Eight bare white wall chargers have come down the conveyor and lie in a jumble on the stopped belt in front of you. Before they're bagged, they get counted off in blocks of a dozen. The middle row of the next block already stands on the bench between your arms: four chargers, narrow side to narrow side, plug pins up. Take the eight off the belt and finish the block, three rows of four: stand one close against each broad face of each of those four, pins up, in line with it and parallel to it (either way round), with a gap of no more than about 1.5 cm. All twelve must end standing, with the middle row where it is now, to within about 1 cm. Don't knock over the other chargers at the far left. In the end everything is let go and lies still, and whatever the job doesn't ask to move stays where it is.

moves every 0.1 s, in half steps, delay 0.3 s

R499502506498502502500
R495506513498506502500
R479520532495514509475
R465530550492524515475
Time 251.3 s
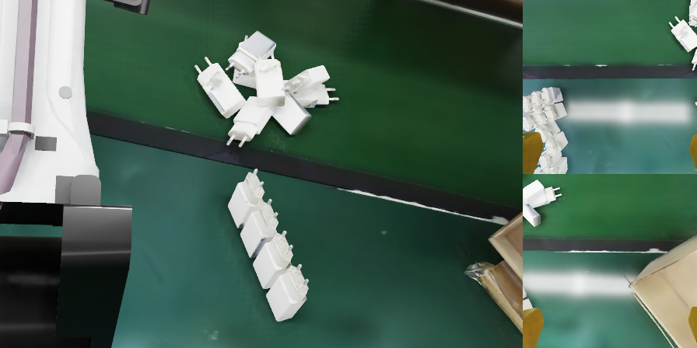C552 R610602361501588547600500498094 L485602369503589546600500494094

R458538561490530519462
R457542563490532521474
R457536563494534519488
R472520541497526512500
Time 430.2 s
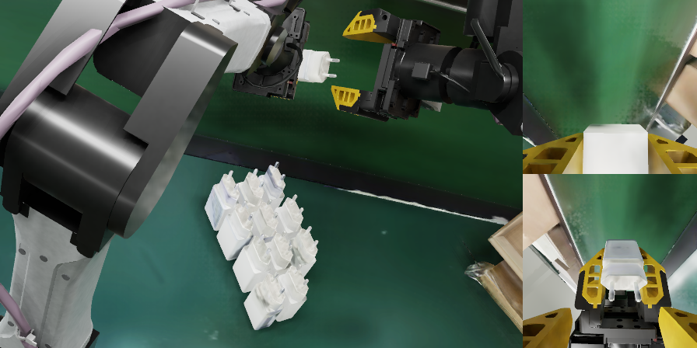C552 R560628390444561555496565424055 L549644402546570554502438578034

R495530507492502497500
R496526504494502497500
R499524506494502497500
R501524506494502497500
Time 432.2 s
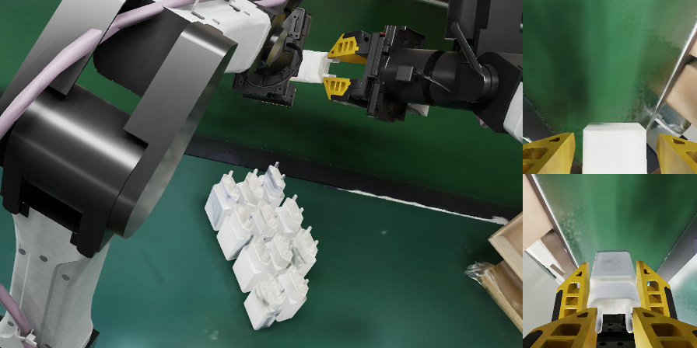C552 R558633391445564554497562422021 L549644402546570554502438578051

R504474498504498502490 L496482498
R508452495508496503490 L489462495502502500500
R518412482508496499490 L477426478504502500514
R530366477510496497490 L468392461506502497514
R535336472513494491490 L451372457510500497506
R533336468512492483490 L443374460513500494500
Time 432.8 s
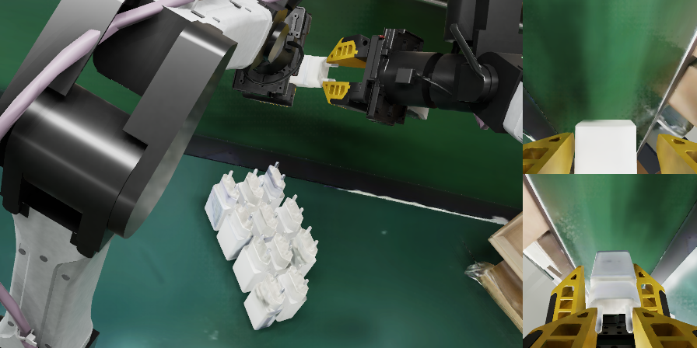C552 R558634389445566550497559419021 L548644400545573552503440580055

R530368448506488477490 L448400470512500497500
R533394438503488472490 L457420479508502497500
R537420434503490472490 L477446491506504499500
R535434434505490471490 L487466495506504499500
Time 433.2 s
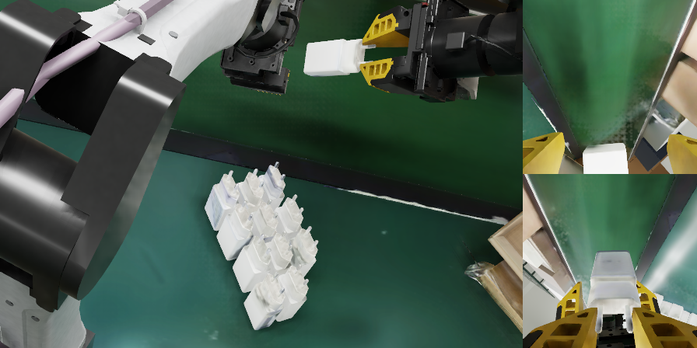C552 R563615382447573544503553415021 L541628393545572553502440580065

R530448446505492475490 L495478494506504499500
R532462442505492475490 L495484492
R533474432501492474490 L493484493
R528480441502492478490 L493484493
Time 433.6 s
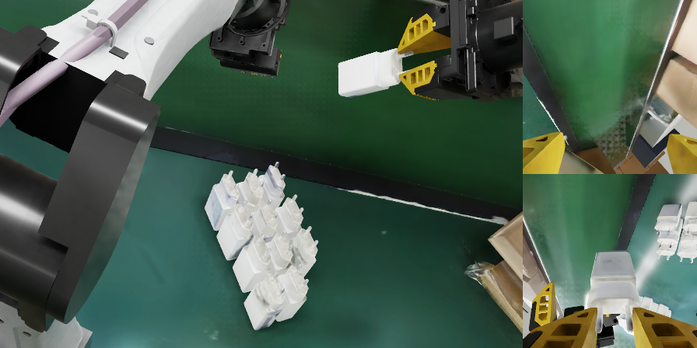C552 R567606370456583534514544411021 L537621392545571554502439579065

R528492445502492478490 L493486495
R530508440499492476490 L496492496
R529518434495492476490
R531536432491492477490
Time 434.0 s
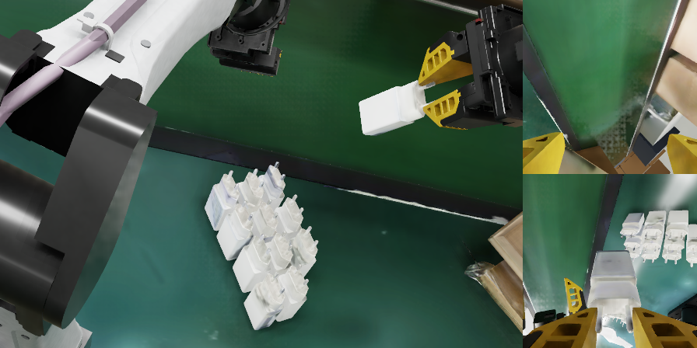C552 R571605359463589527521536409021 L537620392545571554503438579065

R531548434489492477490
R531556432487492475490
R529562436487494475490
R528566443489494475490
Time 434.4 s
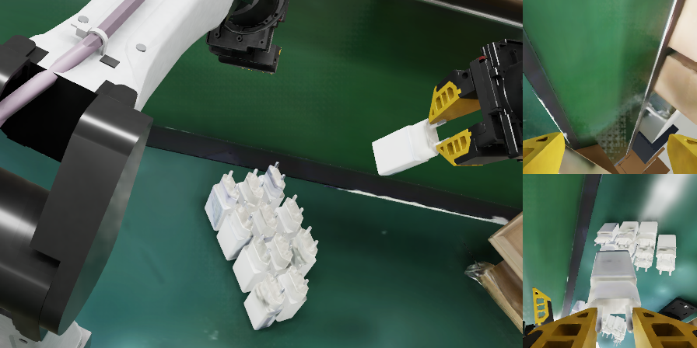C552 R574609350471593522528530409021 L537619391546570555503437578065

R528570447489496475490
R518574464489496475490
R508578477489496475490
R500578484489498475490
